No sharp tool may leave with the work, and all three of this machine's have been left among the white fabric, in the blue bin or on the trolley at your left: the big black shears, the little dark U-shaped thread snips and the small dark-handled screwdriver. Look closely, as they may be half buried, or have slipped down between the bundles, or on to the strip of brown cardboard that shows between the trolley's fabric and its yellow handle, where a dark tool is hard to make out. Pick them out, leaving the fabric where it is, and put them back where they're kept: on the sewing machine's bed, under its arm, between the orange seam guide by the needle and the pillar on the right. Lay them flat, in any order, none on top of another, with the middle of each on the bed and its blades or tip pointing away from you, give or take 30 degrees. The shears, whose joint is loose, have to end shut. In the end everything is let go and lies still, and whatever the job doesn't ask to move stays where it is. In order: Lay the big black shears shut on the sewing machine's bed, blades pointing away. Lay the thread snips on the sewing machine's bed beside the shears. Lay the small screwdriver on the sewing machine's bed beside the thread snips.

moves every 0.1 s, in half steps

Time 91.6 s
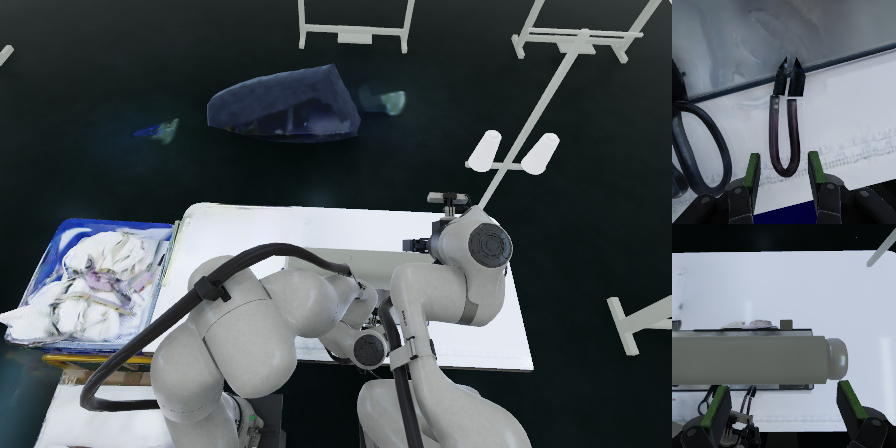C557 R563702365498587549600501502090e552659215 L532798330506596528597501476045e470642296

L508508514506498498500
L510510515
L510510515
L511510514
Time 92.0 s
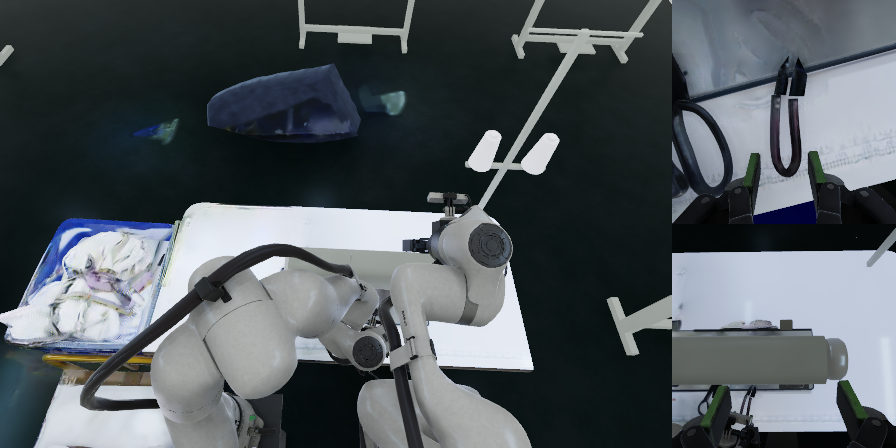C557 R563702365498587549600501502090e552659215 L531798330506595529597501477045e470642296

L511510514503500497460
L511510514503500497460
L511510514503500497460
L510510510502500499469
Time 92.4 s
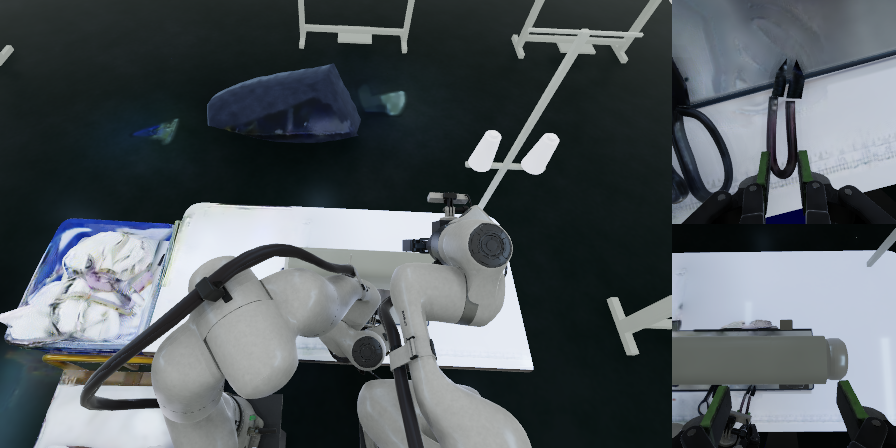C557 R563702365498587549600501502090e552659215 L532797331507595531597500476027e471642296

L508512504500500500473
L503512500500500500474
L500512497498500501474
L497512497
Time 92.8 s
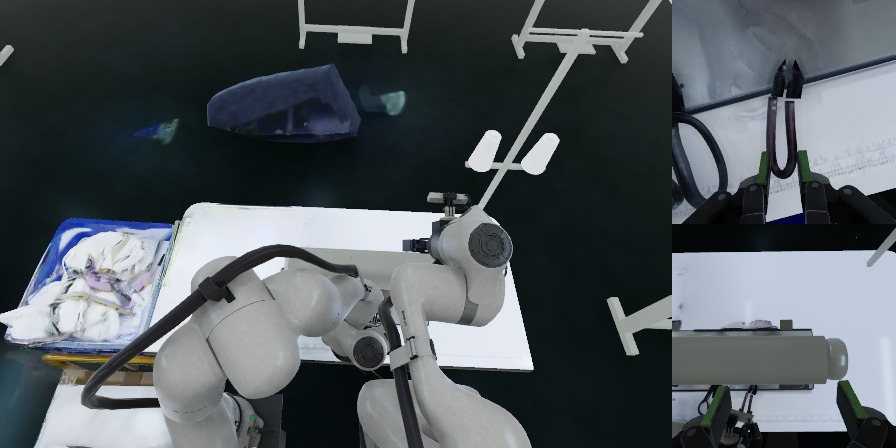C557 R563702365498587549600501502090e552659215 L533797332508594532597500476027e471643296

L496512495
L496512495
L496512495
L495502497
L494492499
L493492513503496500490
L493490526508492501490
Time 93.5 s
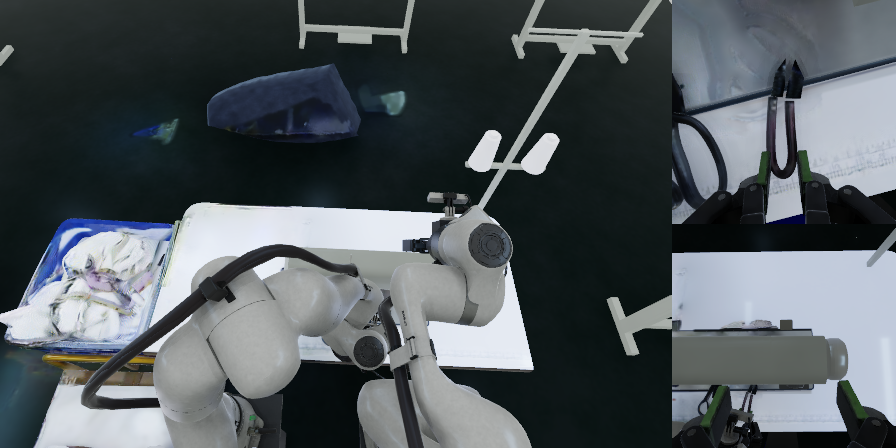C557 R563702365498587549600501502090e552659215 L533797333508594532597500477027e471643296

L491488540516490500490
L492488545519488498490
L496486547520488497490
L498486545520486497490
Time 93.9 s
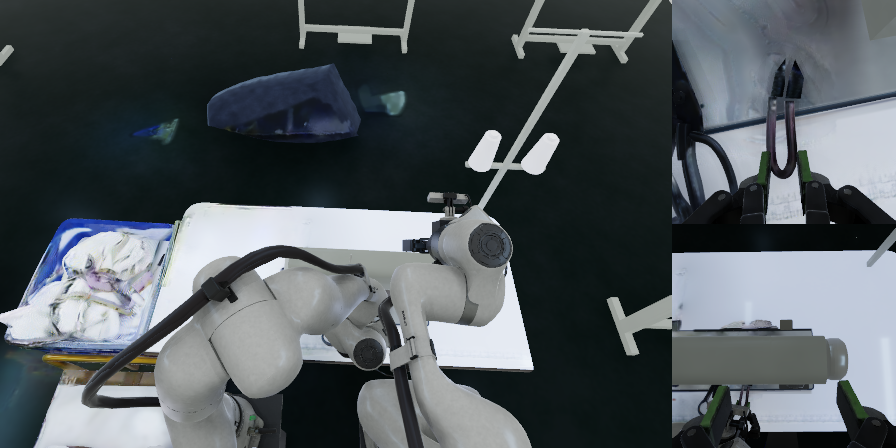C557 R563702365498587549600501502090e552659215 L532797339506591540599501483027e472643296

L498486545520486497490
L496486547519486498490
L496486547519486498490
L496486547519486498490
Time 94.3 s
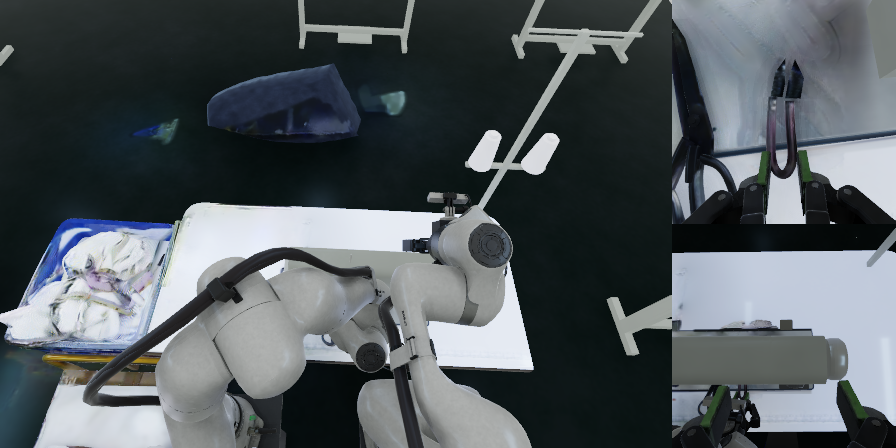C557 R563702365498587549600501502090e552659215 L531796346504587549600501491027e474644296

L496486547520486497490
L496486547520488497490
L496494537514492499490
L497502528509494498490
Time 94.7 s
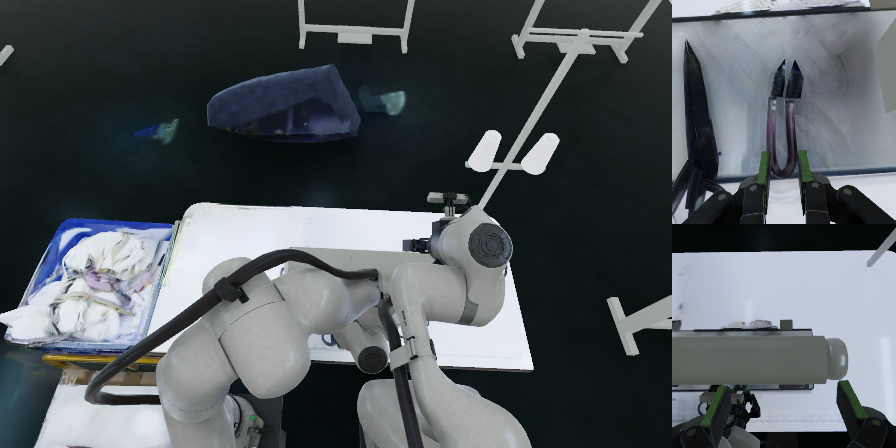C557 R563702365498587549600501502090e552659215 L531796352502582557600500496027e475645297

L497504518
L497506512
L497502505
L494502502
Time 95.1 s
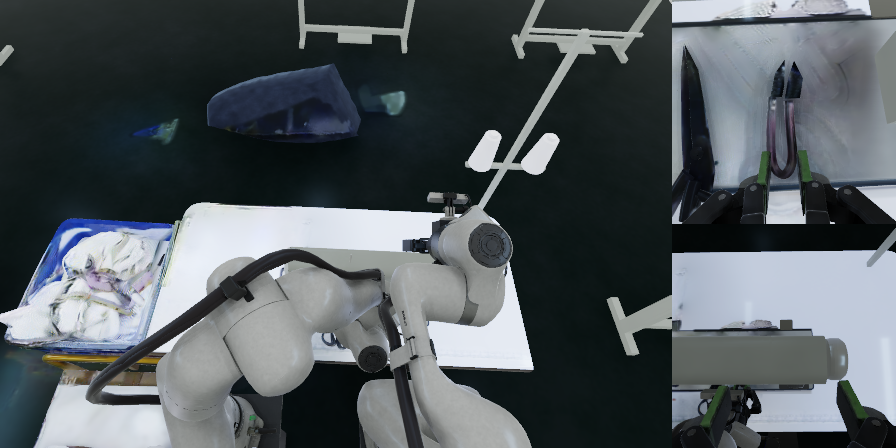C557 R563702365498587549600501502090e552659215 L532796354502581558600499497027e476646297

L493502501500500503519
L493502501500500503519
L493502501500500503519
L493500501500500503511
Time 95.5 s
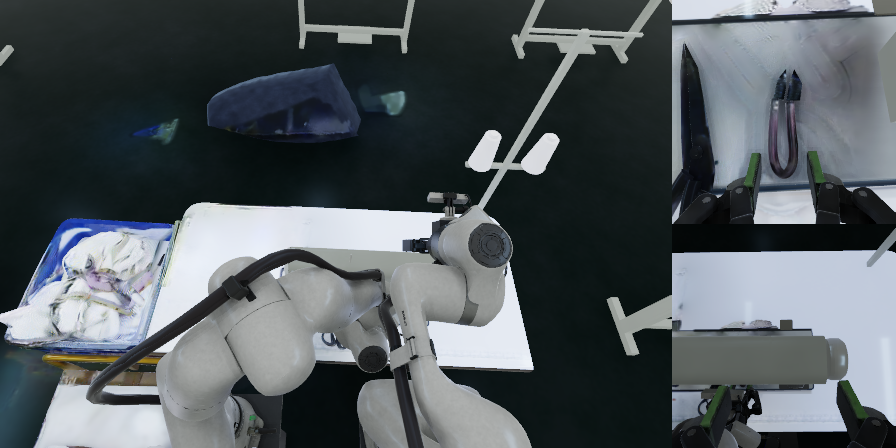C557 R563702365498587549600501502090e552659215 L531797354502582558600500497045e477646298

L496496501
L497492503
L498492501
L498492501
L497492500
L497494500
L497494500
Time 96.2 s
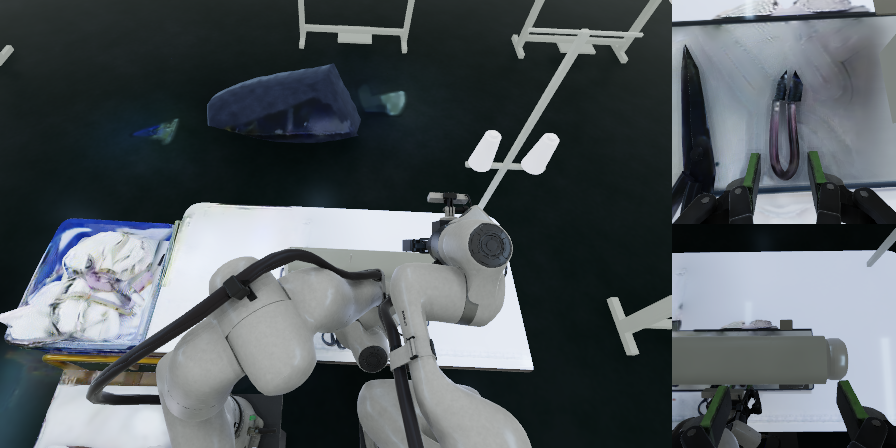C557 R563702365498587549600501502090e552659215 L531797354501581558600501497045e477646298

L497494500
L497484497
L498476494
L495468494
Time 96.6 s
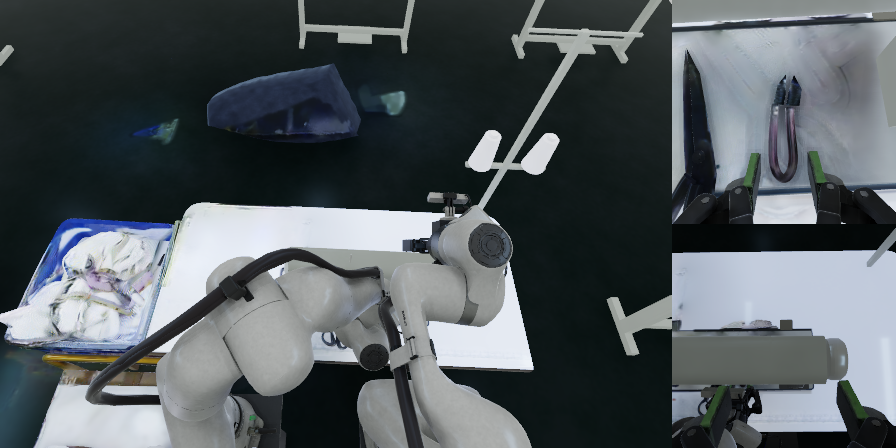C557 R563702365498587549600501502090e552659215 L531796355501581558600501497045e476645297

L490462490
L486458488
L482456487
L484468487
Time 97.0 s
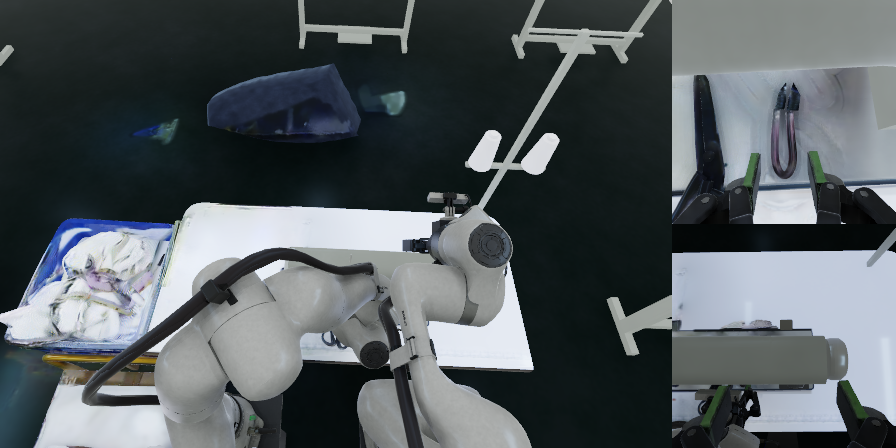C557 R563702365498587549600501502090e552659215 L531791355501581558600501497045e472643295

L486480488
L488492489
L490498490
L492502491
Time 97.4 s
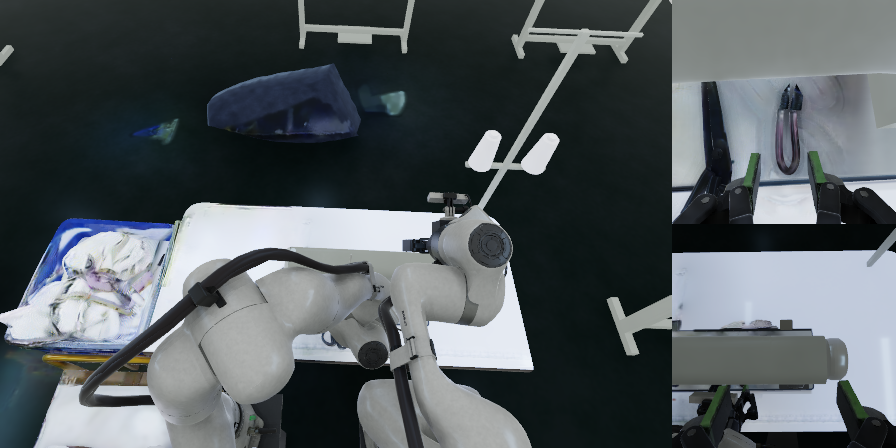C557 R563702365498587549600501502090e552659215 L530788354501581558600501497045e469641294

L494502492
L497500497
hold
hold
hold
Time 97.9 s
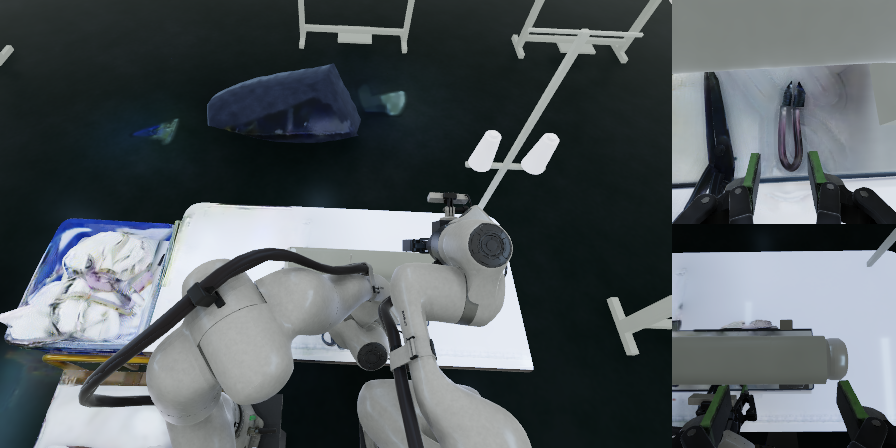C557 R563702365498587549600501502090e552659215 L529788353501581558600501497045e469641294

hold
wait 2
L481490482493490495500
L460478466487478490500
L443466454482470487500
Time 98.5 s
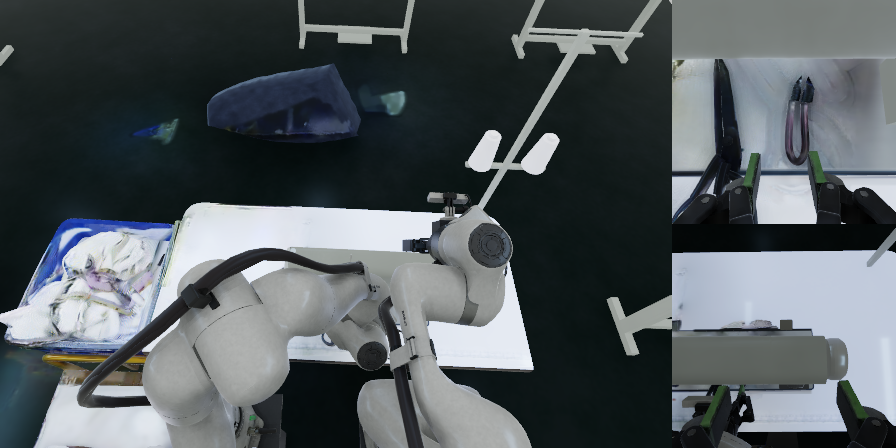C557 R563702365498587549600501502090e552659215 L526788351498583555600499504045e466639292

L435454447480466485500
L432448450480464485500
L430444451482462484500
L430444454483462485500
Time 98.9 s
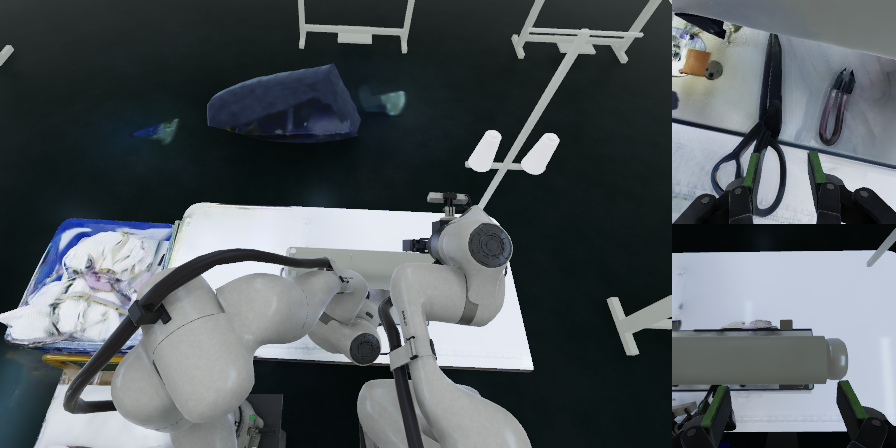C557 R563702365498587549600501502090e552659215 L517782345493588547597495523045e456635287

L428444458484462487500
L423444464484460490500
L421444468485460491500
L419444473485460494500
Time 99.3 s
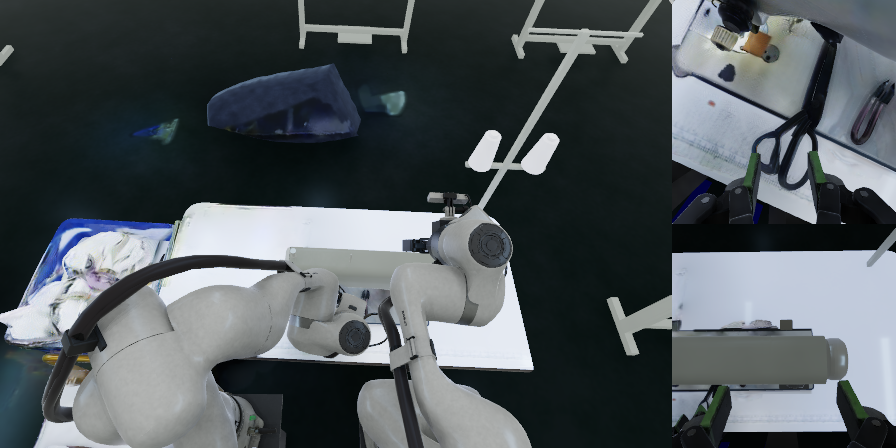C557 R563702365498587549600501502090e552659215 L507776339488592537589494545045e442632279

L419444475486460496500
L420446477486462496500
L423446477486462496500
L426448478488464494500
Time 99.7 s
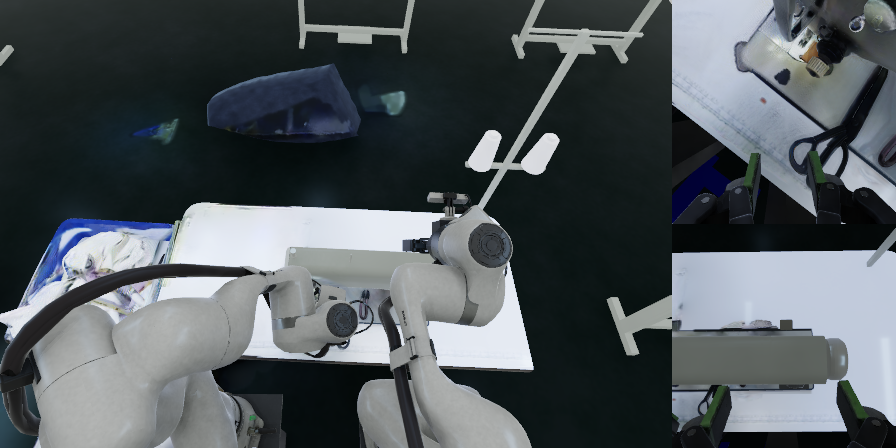C557 R563702365498587549600501502090e552659215 L492768335480595525575499566045e426632270

L427448479488464494500
L427448482489464493500
L425448486489462493500
L424446489490462490500
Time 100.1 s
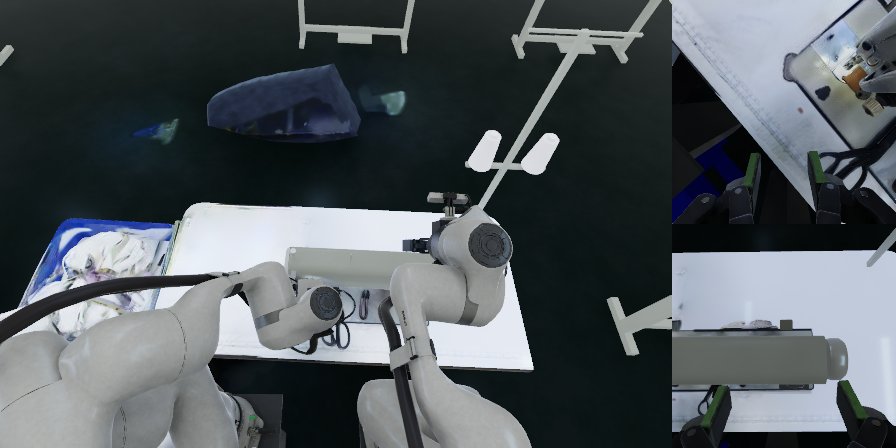C557 R563702365498587549600501502090e552659215 L481763332476596516562503578045e415635264

L424446489491462489500e398552436
L431448491494464489500e403556434
L441454491496468488500
L454460491498470488500
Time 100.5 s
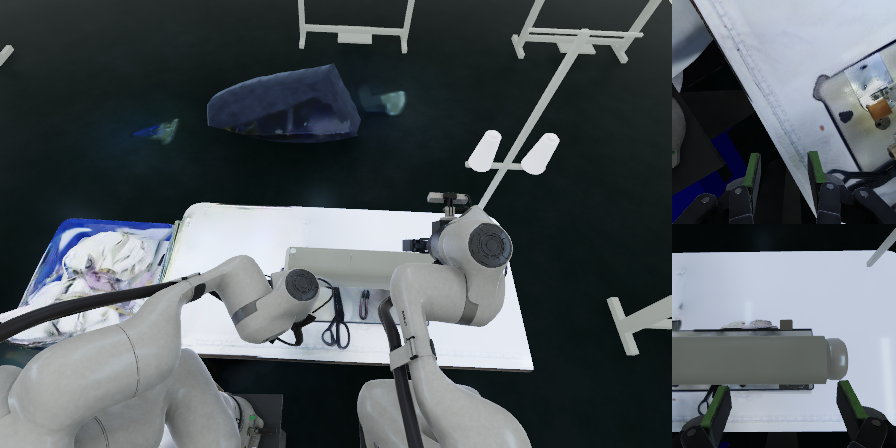C557 R563702365498587549600501502090e552659215 L468756330477597506545506589045e402642253

L472472497500478490500
L465466495500472490500
L453460492498464488500
L463466496500470490500
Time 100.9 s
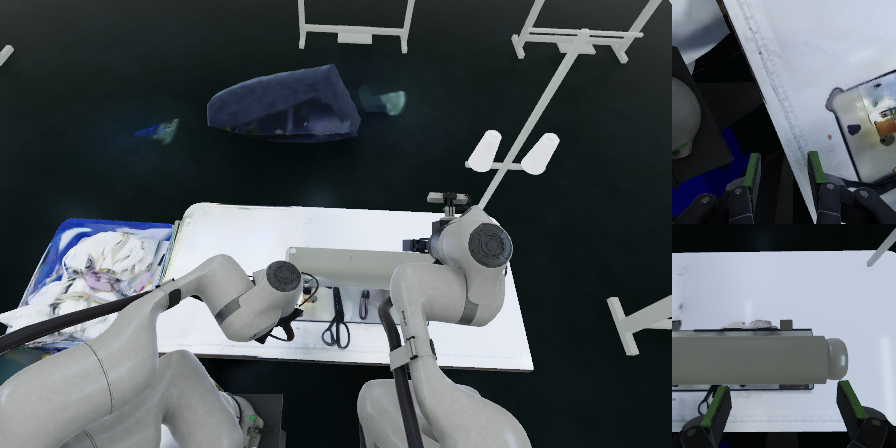C557 R563702365498587549600501502090e552659215 L462752328479598501534507594045e396648246

L478474502502480490500
L495484504505490493500
L501490504502494496500
L504492505502494499500
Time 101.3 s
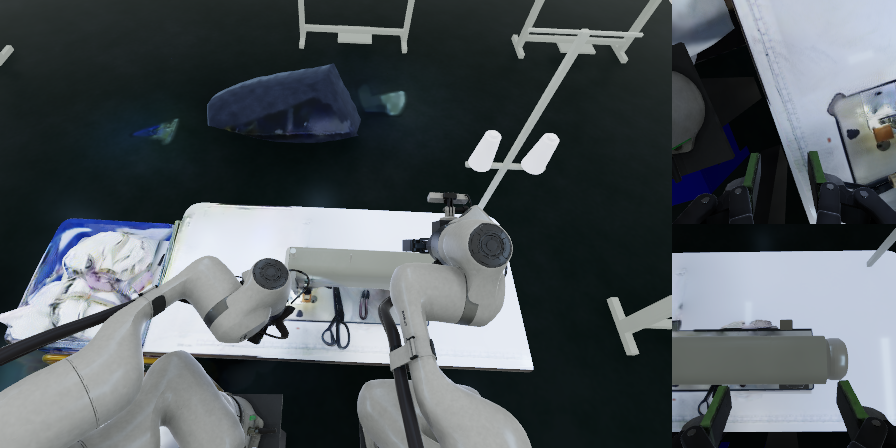C557 R563702365498587549600501502090e552659215 L460750327482598501530505595045e393652241

L503492507502494499500
L505492509
L505492509
L505492509
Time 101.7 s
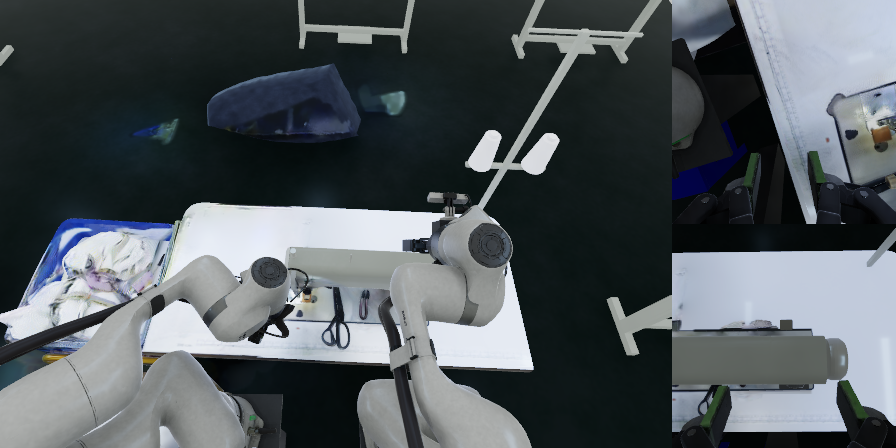C557 R563702365498587549600501502090e552659215 L460750327483599500527505596045e393652241

L503494507
L501498504
L498500504
L495500504
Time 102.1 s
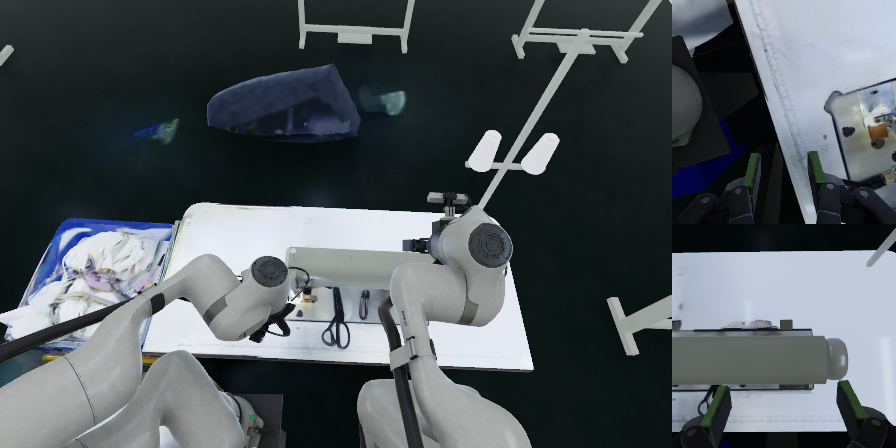C557 R563702365498587549600501502090e552659215 L461749328483599501527504596045e393652242

L495502504
L497502503
hold
L497498505498498501500e508494501
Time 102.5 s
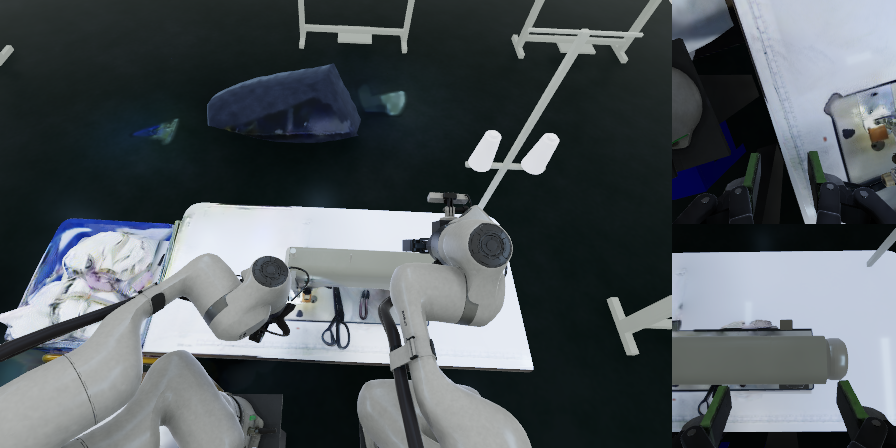C557 R563702365498587549600501502090e552659215 L460749328483598501528504596045e393652242

L489490519498490501500e523484500
L480480539498480501500e546470499
L465470562500468503500e575454501
L448462585498454504500e607438512
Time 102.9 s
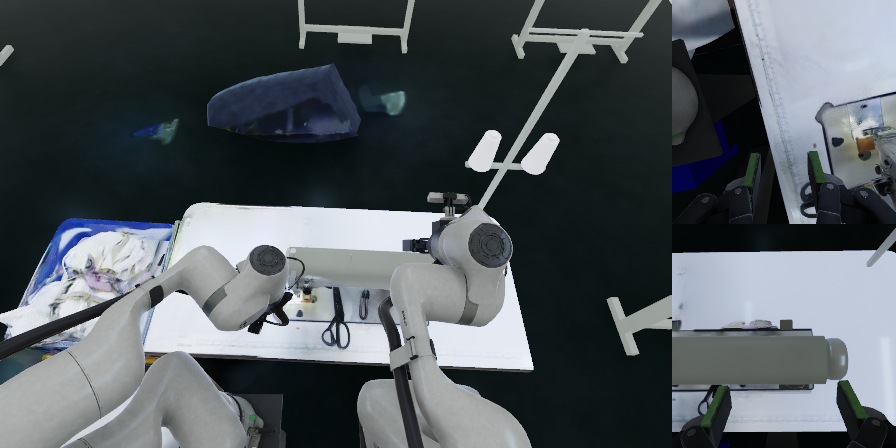C557 R563702365498587549600501502090e552659215 L458747332482598500521504598045e396650242

L436458605495444504500e635424531
L424458622494436505500e654414558
L412464640491430505500e665414594
L399478652491426505500e663418633
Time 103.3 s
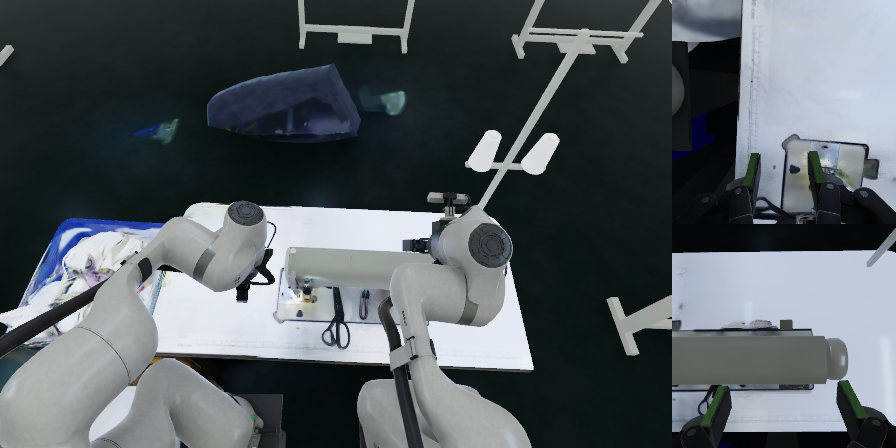C557 R563702365498587549600501502090e552659215 L443738350481598493485504599045e415639248

L382496663490424503500e646432670
L364516666490422500500e620450701
L344536663489422496500e585474721
L325558656489424493500e544498731
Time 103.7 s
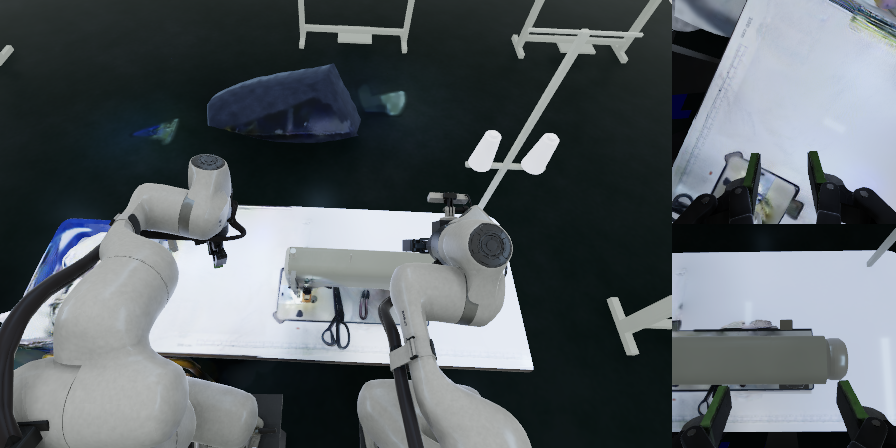C557 R563702365498587549600501502090e552659215 L424737369484597484452507587045e431632267

L311576641490426490500e500520731
L301594623493428488500e462542718
L298604603496430485500e431558696
L300610580499434483500e405570666
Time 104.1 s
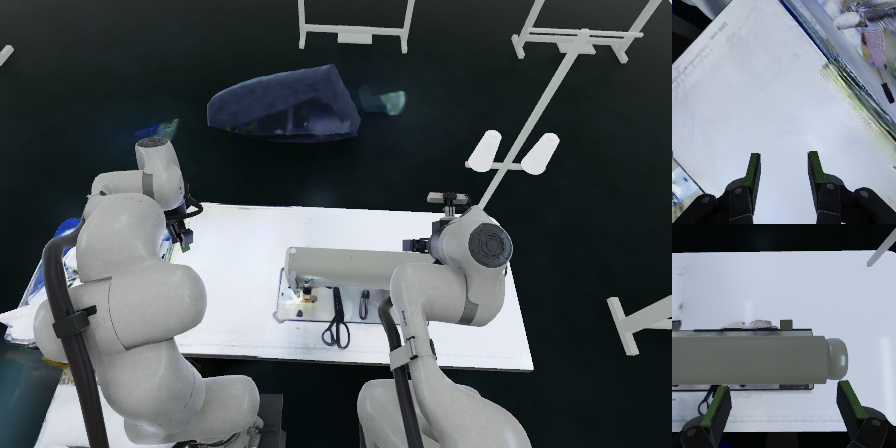C557 R563702365498587549600501502090e552659215 L393748385494597475423512563045e430635297

L314610559502440483500e391578633
L334602543505448483500e389578602
L364590532507456484500e398572574
L396570527507464487500e416560549
